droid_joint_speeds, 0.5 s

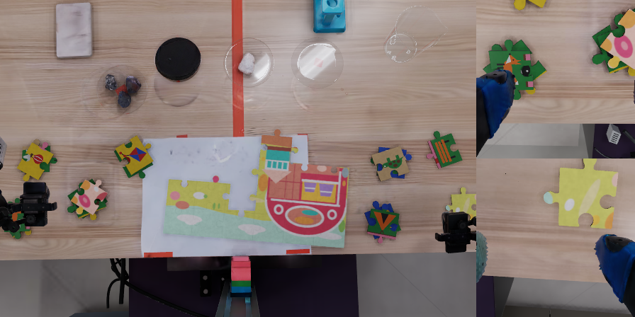R joints -32 38 26 87 38 26 -54, 146 -366 69, 27 2 -96, 6 -100 -1, 61. L joints 36 -66 -11 100 -66 5 52, 196 333 121, 25 -1 -97, -2 -100 0, 65. Camera 160 3 848, 11 0 -99, -2 -100 0

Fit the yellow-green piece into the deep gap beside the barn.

[0.11, 0.16, -0.25, -0.44, -0.04, 0.09, 0.36, 0.38, 0.00, 0.00, 0.00, 0.00, 0.00, 0.00, 0.00, 0.30]
